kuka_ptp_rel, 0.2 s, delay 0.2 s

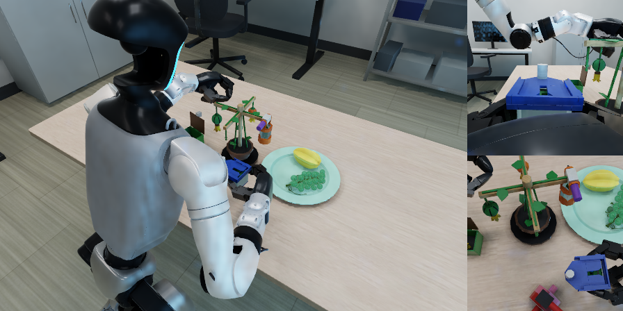R joints 3 -37 14 -22 19 3 0, 191 -58 118, -4 100 3, 100 3 2, 47, tips -36 55 134, -38 110 127, -59 42 53. L joints -47 29 6 7 12 29 -28, 372 133 183, 3 -94 -34, 100 1 8, 0, tips 22 82 114, 22 89 117, 54 44 49. Camera -220 -413 694, 55 48 -68, 66 -75 0

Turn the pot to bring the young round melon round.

R: GRIP(0.0)
L: PTP_REL {A1 -0.02, A2 -0.06, A3 0.12, A4 0.21, A5 0.10, A6 -0.27, A7 -0.02}
